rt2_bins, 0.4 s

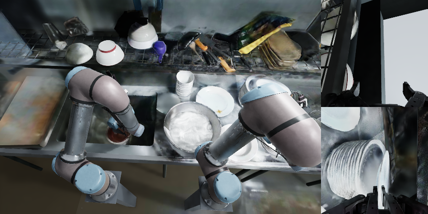R 504 -656 203, 86 -18 -48, 46 -11 88, 10. L 535 339 306, 30 36 88, -95 1 32, 87. Camera -131 -24 1002, 55 4 -83, 6 -100 -1

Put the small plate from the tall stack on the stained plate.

0 130 134 127 128 128 133 255 128 128 128 128 128 128 1
